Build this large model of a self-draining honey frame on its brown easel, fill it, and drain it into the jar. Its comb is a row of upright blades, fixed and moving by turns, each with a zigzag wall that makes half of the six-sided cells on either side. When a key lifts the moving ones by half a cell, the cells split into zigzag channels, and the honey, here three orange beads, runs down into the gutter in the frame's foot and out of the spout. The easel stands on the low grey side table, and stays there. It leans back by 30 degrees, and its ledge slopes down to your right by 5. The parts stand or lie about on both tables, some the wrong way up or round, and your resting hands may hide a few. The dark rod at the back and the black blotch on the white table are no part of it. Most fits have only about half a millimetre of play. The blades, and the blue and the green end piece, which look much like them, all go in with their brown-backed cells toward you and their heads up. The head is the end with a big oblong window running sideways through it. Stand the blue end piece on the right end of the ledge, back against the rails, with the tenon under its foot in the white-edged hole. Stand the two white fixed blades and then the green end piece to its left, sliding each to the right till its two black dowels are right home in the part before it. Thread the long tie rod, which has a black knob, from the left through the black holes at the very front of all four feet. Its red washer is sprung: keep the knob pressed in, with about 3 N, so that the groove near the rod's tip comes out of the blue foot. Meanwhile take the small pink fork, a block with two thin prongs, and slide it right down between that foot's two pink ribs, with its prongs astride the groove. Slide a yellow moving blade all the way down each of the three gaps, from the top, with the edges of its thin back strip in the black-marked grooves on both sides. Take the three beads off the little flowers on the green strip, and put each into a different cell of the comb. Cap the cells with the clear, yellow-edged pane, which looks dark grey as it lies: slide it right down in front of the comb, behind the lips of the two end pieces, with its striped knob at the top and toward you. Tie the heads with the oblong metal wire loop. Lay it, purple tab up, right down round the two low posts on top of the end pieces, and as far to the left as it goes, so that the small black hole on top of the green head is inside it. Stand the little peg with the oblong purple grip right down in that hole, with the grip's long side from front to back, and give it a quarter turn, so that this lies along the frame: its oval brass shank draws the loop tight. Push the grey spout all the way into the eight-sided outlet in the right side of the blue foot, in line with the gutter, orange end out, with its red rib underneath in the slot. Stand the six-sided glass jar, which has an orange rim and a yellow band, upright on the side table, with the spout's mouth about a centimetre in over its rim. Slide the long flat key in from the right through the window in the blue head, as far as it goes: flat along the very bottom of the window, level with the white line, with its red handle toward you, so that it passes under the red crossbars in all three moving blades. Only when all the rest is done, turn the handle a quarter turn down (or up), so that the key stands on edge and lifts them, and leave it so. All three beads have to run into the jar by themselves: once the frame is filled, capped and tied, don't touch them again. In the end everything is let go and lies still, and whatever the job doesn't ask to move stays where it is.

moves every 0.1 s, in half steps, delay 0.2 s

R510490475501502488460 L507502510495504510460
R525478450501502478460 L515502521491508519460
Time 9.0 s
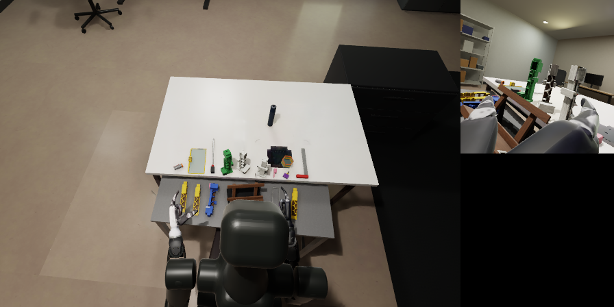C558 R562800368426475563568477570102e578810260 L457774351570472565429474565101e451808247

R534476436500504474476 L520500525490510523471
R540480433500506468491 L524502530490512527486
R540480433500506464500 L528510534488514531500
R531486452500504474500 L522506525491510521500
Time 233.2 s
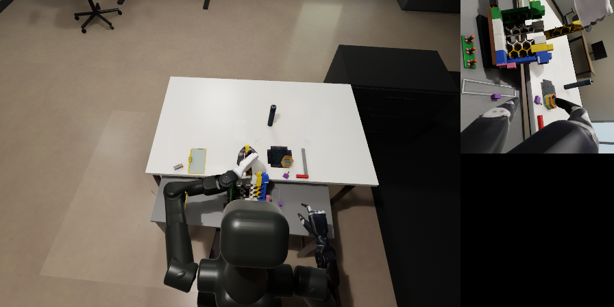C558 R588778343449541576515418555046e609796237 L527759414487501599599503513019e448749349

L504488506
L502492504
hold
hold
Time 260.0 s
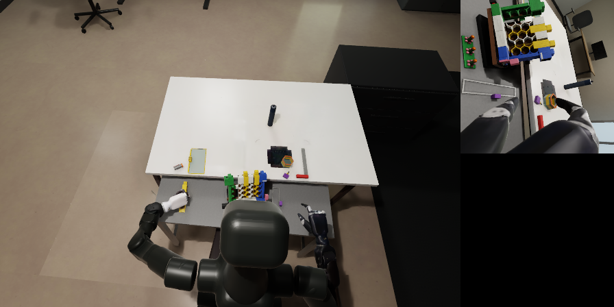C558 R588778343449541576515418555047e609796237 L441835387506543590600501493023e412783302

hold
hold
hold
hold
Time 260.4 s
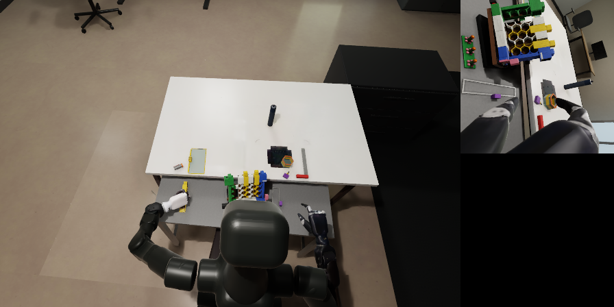C558 R588778343449541576515418555047e609796237 L441835387506543590600500494023e413784302

hold
hold
hold
R479490519501496492493 L500488500
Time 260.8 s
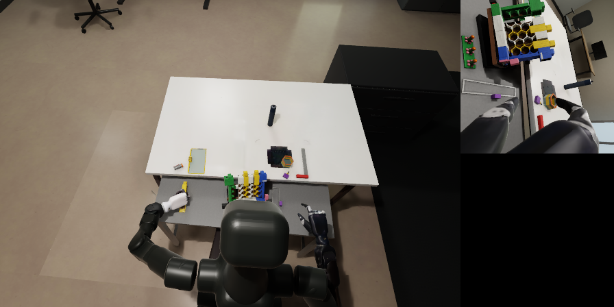C558 R588778343449541576515418555047e610796238 L441835387505543590600500494023e412784301

R458478537503490482493 L498476500
R447464548506486478500 L494468502
R447456552508484475500 L500460502
R448456554508484475500 L512454503504502500490
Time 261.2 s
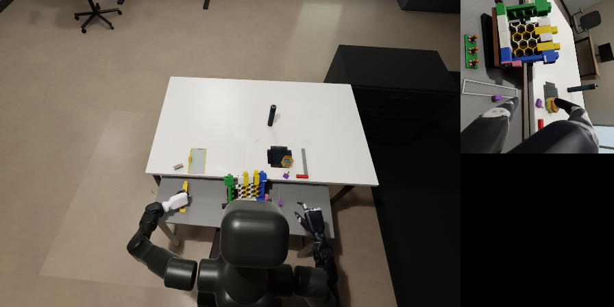C558 R582777347449547572504418557045e611798246 L442832387506543590600501493023e411782301

R451454551508486477500 L518452501504506500490
R451454549509488479500 L526448502506508502490
R451456547509488479500 L538440505508510503490
R451456547509486479500 L546438505508512503490
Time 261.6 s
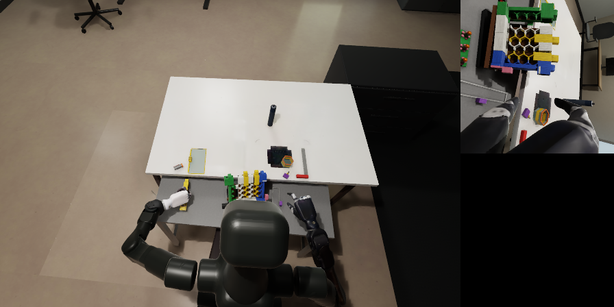C558 R572772356451554568485418555045e615798264 L445824387509542590599502490023e407779299

R468464534507492485500 L532456506506510504490
R470468536507492485500e491492575 L532456506508510505490
R461470541505490482500e488486585 L540450505508510505490
R451468545505488480500 L550440505510514505490
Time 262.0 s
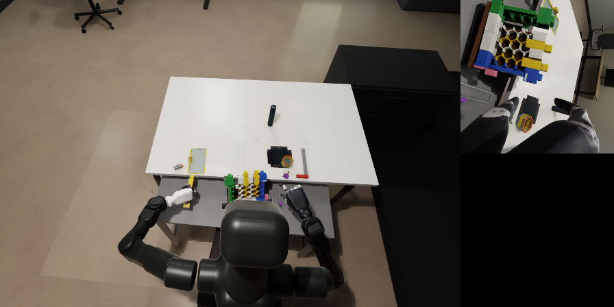C558 R565767363453559566472419552045e615796280 L453815387514538591598505483023e405775300

R462466535507490485500 L534454506508510503490
R464464534507490487500 L537456508508510505490
R457468541505490484500 L544452505511510507490
R451466545505488480500 L555438506513512507490
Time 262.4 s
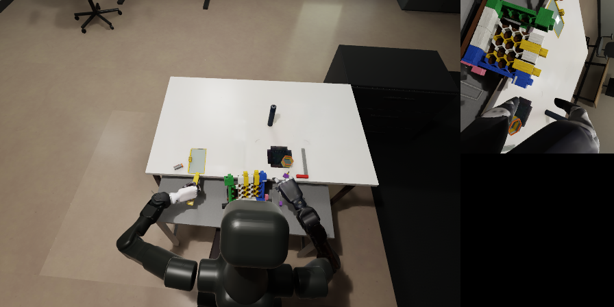C558 R557763370455563563459422548045e614792295 L461807387519535592597509476023e404772303

R462464535507490485500 L538454505510510503490
R464464534507492485500 L539456507510510503490
R459468539505490482500 L546454505511512507490
R451468541505488480500 L559444506515514507490e505466540
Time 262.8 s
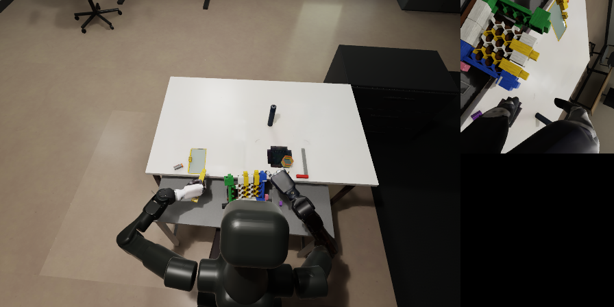C558 R550759377459567562447427544045e612786308 L469798388525530592594514470023e404769307

R462464533505490488500 L545452507512510505490e502466534
R462466533505490486500 L544452505512510505490
R457470539503488482500 L551448507513510507490
R447466542503486480500 L561442506515512509490
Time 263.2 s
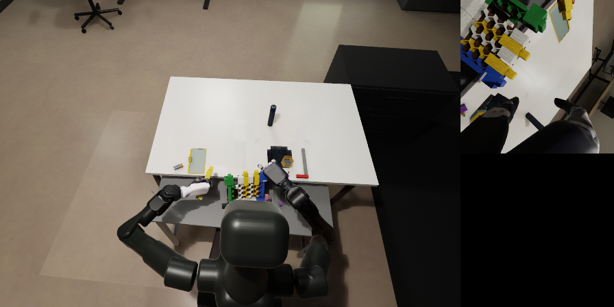C558 R543756384463571560436434539045e608778319 L478790388530524592591521465023e405765312

R460466531505490488500 L546456505512510505490
R469474522505494492500e498452534 L548456505514510505490e511462537
R473486522504494494500e504456526 L553456506517510509490e513454543
R482490527503496492500 L563442506519514509490
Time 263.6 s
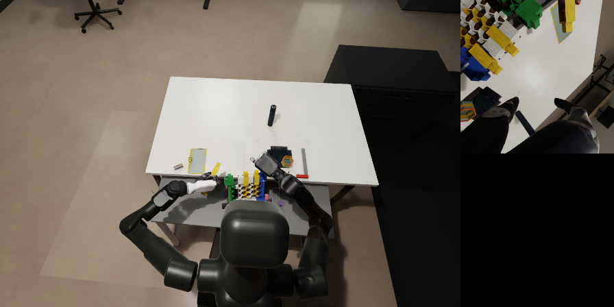C558 R534751390466574559427440533045e605770328 L487783389534519592588529461023e408761319

R492488523504500494500 L547452507514510505490
R487490513502498496500 L550458505514508505490
R485494511502496496500e503472514 L558458504517510509490e525458542
R485496513e505470514 L564454502519512509490e529448548
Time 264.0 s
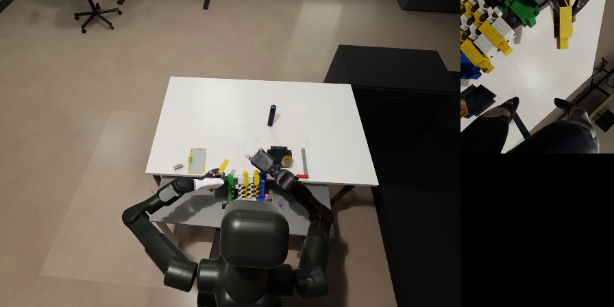C558 R532751394468575558424443532045e605765331 L496775390539512591583538459023e411755326

R495492512502498496500 L550456505517510507490
R501490510 L544462503514508505490
R496494504 L540474503514508505490
R494496502 L538478501512508503490e520466525
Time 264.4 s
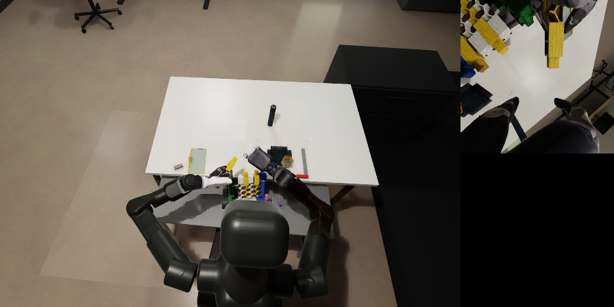C558 R530751396469575558422445530044e605762333 L506768390545505589578546458023e415749332

R496498502 L530482502508506503490e516460523
R496498502e508482503 L522480503508504503490
R496498502e508480503 L520482505508502501490
R502494504 L518486503
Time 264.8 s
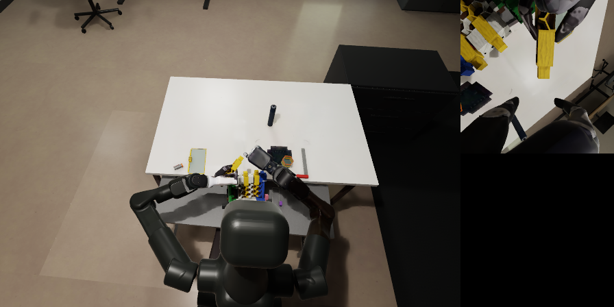C558 R529752396469576557422445530044e605760333 L512766390548501588575552458023e419745336

R502492506 L516490503504502502490e511472513
R500496504500500498500 L516490503506502502490e511468513
L516486503506502502490
R498498500 L510488503
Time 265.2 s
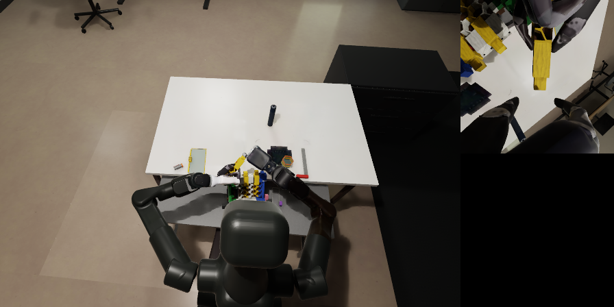C558 R529751397469576558422445530044e606759334 L515765390550499587573554459023e421742338

L506492502
L502496502
L500496502
hold
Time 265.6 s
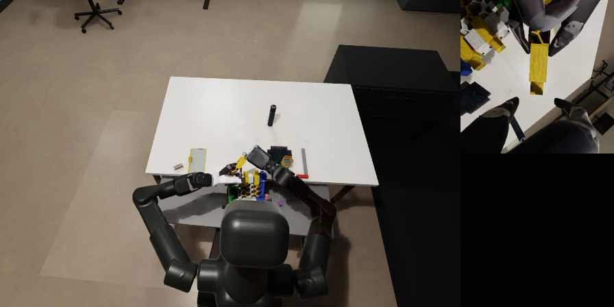C558 R529751397469576558422446530044e605758334 L516763390550498587573555459023e422740339

hold
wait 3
R496510506
R493520513502498498500
R493518511
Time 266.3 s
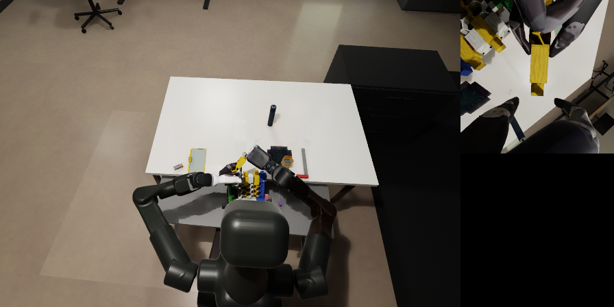C558 R529751397470576558422446530044e605758334 L516763391550497587573554459023e422740339

R491516509
R491514511
R491516509
R492512507502500498500e500492502
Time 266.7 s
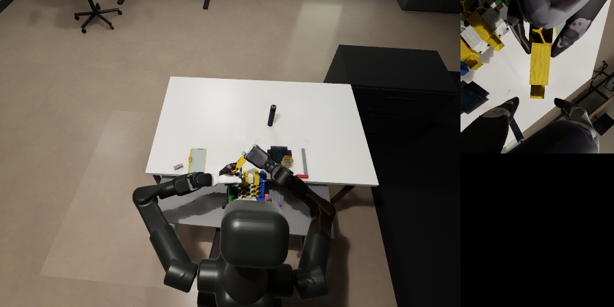C558 R528754399470575558421446529044e605758334 L516763391550497587573554459023e422740339

R492512505e502492502
R497508508
R499502512
R497504510
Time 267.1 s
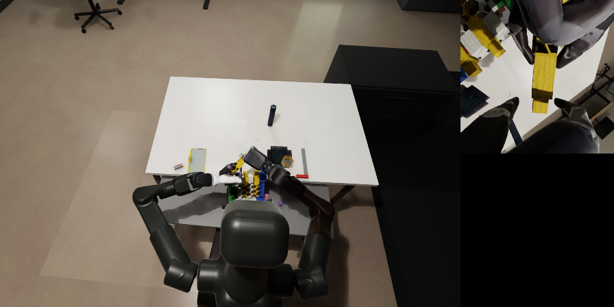C558 R526758400470576558420447528044e604759335 L516763391550497587573554459023e422740339

R496502504
R496500500
R496498500502500500460
R496498500502500500460
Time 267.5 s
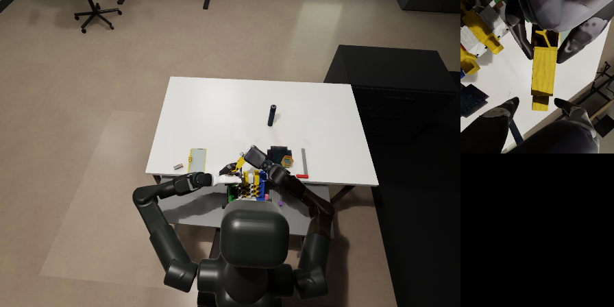C558 R527758401471576558420447529044e604759335 L516763391550497587573554459023e422740339

R498500500502500500486
R498500500500500500486
R498500500500500500486
hold
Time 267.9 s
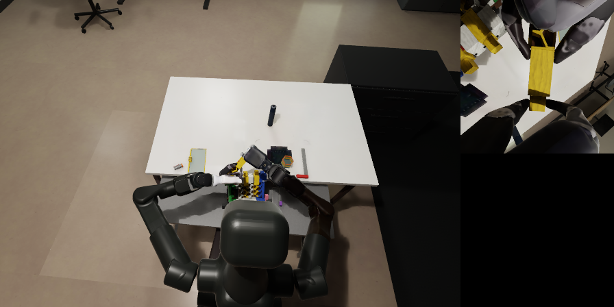C558 R526758401471576559420447528019e604759335 L516763390550497586573554459023e422740339

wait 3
L500502500500502500518
L500500500500502500518
L500500500500500500513
hold
hold
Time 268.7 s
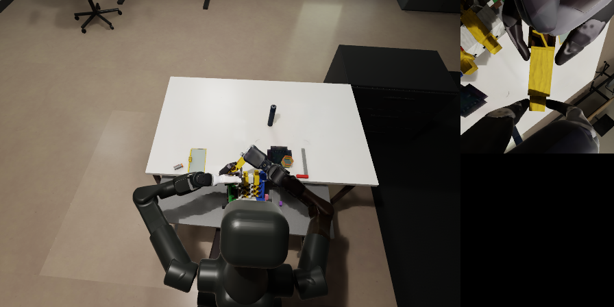C558 R526758402471576558420447529019e603759335 L516763391550498587573554459029e422740339

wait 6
L495498488
L490494477
L486490465
L485488461e477468488
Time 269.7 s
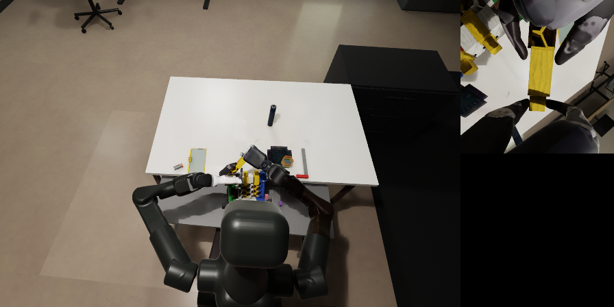C558 R526758402471576558420447528019e603759335 L516762388551497586573555459030e421739338

L495508460498498502500e490472495
L504526466
L514548477496498506500
L519568489494496506500
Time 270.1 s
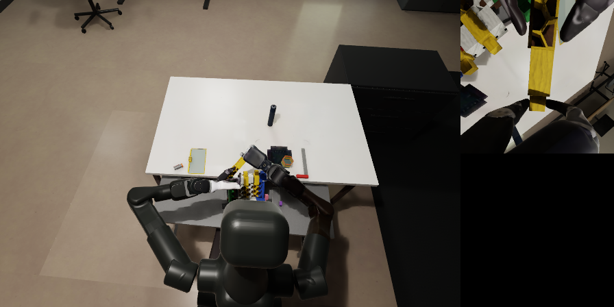C558 R526758402471576558420447528019e603759335 L515763381549498587574555460030e419737337

L516560493494498506500e525506516
L517562489494500506467e527502518
L519562489496498506467
L525572484497498508495
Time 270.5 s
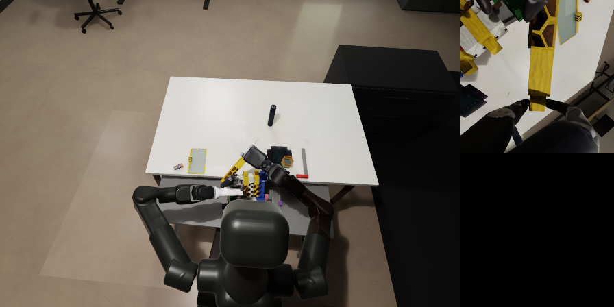C558 R526759401471576558420448529019e603759335 L518774379548502588572556460009e423741339

L526576476497500508500
L526576474496500506500e539526517
L526576472496500506500e541522517
L519548481498502506500
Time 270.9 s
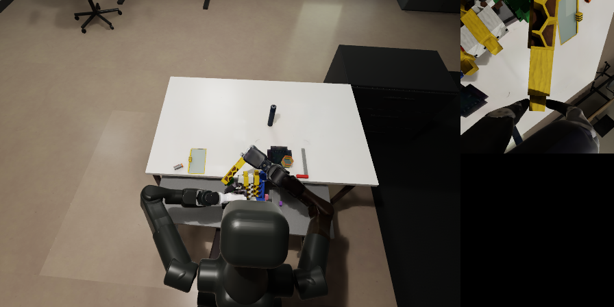C558 R526759401471576558420448529019e603759335 L522787376546505589571559460000e428745342

L521540479
L522550474502502504500
L526570462499502508500e545530511
L518548473e537508514
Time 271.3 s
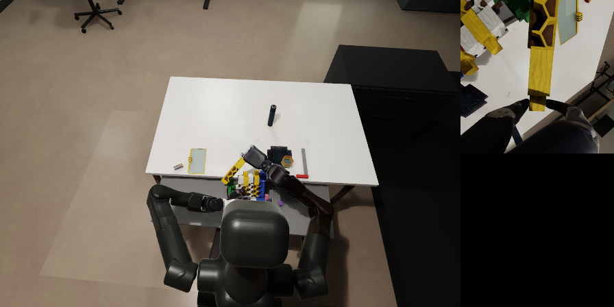C558 R526759401471576558420447529019e603759335 L526796372547506588568561460000e434749344

L522542470
L528544468502504502500
L529552460500504504500e546530505
L520542467e539514507
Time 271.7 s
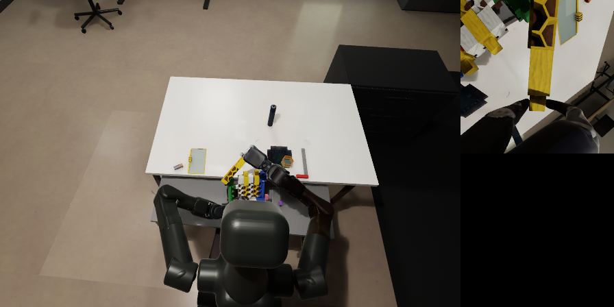C558 R526759401471576558420447529019e603759335 L530805366547507588566563459000e441753345

L518532475500504502500
L519526479
L517526481502502502500
L515524479e534504506
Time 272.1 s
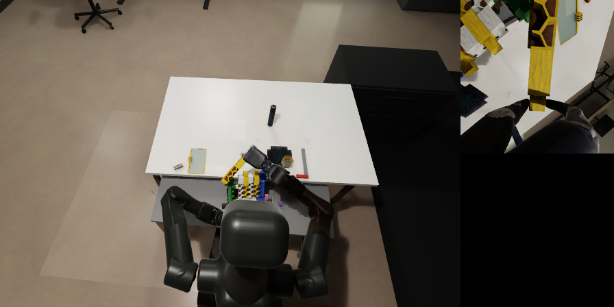C558 R526759401471576558420447529019e603759335 L534812361549508587565564458000e447757346

L511518487e533496508
L510510499
L509502513
L505504516502500500500
